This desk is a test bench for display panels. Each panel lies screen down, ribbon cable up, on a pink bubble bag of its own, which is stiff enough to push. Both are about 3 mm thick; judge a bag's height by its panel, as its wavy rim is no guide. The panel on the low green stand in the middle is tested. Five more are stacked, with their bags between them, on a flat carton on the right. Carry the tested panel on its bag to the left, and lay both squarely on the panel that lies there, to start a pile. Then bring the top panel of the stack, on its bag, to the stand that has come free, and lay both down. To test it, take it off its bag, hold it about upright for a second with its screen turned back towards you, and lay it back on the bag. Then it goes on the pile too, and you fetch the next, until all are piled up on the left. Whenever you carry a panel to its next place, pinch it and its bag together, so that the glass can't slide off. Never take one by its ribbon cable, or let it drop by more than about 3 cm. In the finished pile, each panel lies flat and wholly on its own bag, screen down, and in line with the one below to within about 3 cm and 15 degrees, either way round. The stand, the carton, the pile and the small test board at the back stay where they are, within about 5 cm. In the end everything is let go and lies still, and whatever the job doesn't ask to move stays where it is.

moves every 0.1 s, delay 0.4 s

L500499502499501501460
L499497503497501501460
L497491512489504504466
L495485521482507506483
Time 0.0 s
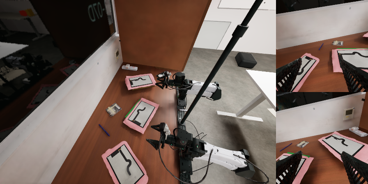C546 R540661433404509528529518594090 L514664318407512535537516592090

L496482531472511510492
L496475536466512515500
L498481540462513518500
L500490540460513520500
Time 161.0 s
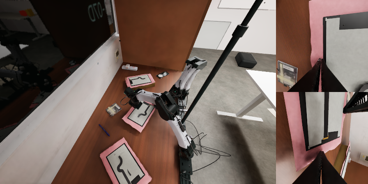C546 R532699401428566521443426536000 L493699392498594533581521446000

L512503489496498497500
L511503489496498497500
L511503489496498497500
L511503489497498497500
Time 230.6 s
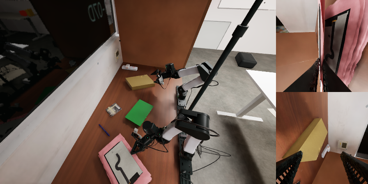C546 R535674459412543520460410517089 L487687295422531446525595519006

L502513502
L502512502
L502510503
L503506504
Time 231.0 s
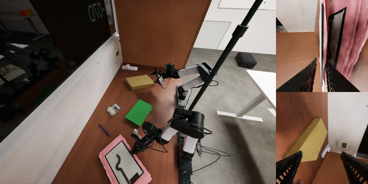C546 R535674459412543520460410517089 L487690295422531445524595519019

L504503505
L509500510
L514499516
L515496517
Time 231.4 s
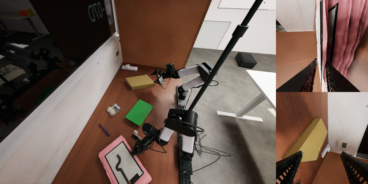C546 R535674459412543520460410517089 L488694294423531445525595518019

L512489515503501504500
L506479510504500506500
L503474507503500505500
L500466505503500505540
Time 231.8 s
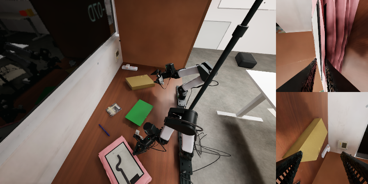C546 R535674459412543520460410517089 L492696297423533445529594516019

L498460506503501505540
L494456508504501506540
L491453511505502506530
L490461511505502506518
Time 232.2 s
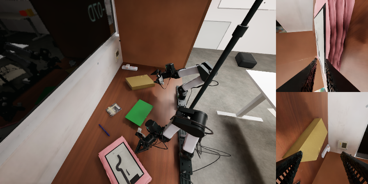C546 R535674459412543520460410517089 L495692298424532444529595516030

L491468511505502507500
L492480510504502505500
L494485509504502504500
L493487509504502504500
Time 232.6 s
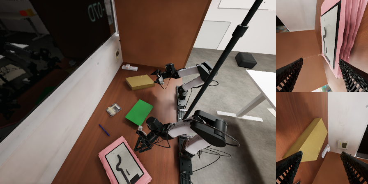C546 R535674459412543520460410517089 L496681297424532443529595515086

L493487509504502504500
L493487510504502504500
L493487510504502504500
L494490508503502504500
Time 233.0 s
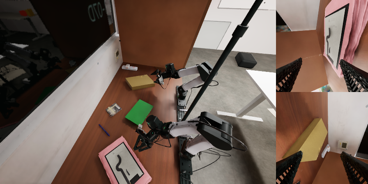C546 R535674459412543520460410517089 L496678297424532443528595516088

L497495505
L498499503
L499499503
L499499502
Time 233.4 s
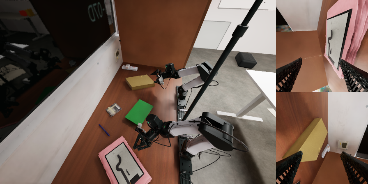C546 R535674459412543520460410517089 L494676299423531444525595518088

L499499502
hold
hold
hold
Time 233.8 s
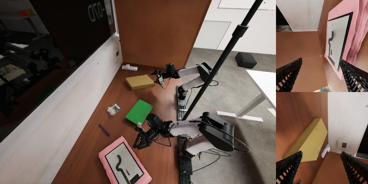C546 R535674459412543520460410517089 L494675299422531445524595518088

hold
hold
hold
hold
